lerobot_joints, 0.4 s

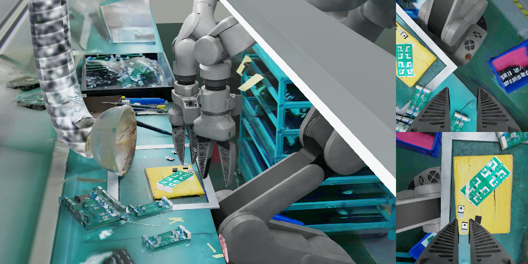R joints 17 -7 -120 -77 69 -60 36, 504 -12 48, -1 -1 -100, 99 -15 -1, 23. L joints -38 40 147 -86 -16 -26 -57, 516 266 117, -2 -1 -100, -59 81 0, 63. Camera 1037 1665 815, -30 -88 -36, -95 32 0
{"right_j1.pos": 17.2, "right_j2.pos": -7.2, "right_j3.pos": -120.3, "right_j4.pos": -77.2, "right_j5.pos": 69.4, "right_j6.pos": -59.7, "right_j7.pos": 36.0, "right_grip.pos": 19, "left_j1.pos": -37.9, "left_j2.pos": 40.3, "left_j3.pos": 147.3, "left_j4.pos": -86.2, "left_j5.pos": -15.8, "left_j6.pos": -25.7, "left_j7.pos": -57.4, "left_grip.pos": 52}

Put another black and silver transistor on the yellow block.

{"right_j1.pos": 25.6, "right_j2.pos": -18.5, "right_j3.pos": -133.6, "right_j4.pos": -89.4, "right_j5.pos": 47.3, "right_j6.pos": -30.5, "right_j7.pos": 49.1, "right_grip.pos": 19, "left_j1.pos": -37.9, "left_j2.pos": 40.3, "left_j3.pos": 147.3, "left_j4.pos": -86.2, "left_j5.pos": -15.8, "left_j6.pos": -25.7, "left_j7.pos": -57.4, "left_grip.pos": 53}
